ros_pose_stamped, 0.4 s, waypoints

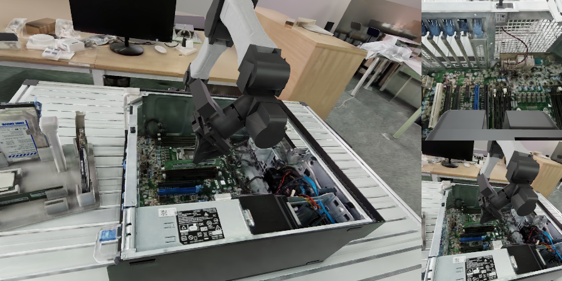R 398 159 99, 34 -58 -74, -87 -50 0, 0. Camera 764 221 464, -77 -10 -62, -29 93 22
pose: {position: {x: 0.3979, y: 0.1592, z: 0.0987}, orientation: {x: 0.809, y: -0.467, z: 0.310, w: 0.177}}
gripper: {position: 0.0000}

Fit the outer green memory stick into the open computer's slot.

pose: {position: {x: 0.3942, y: 0.1601, z: 0.0889}, orientation: {x: 0.812, y: -0.460, z: 0.306, w: 0.185}}
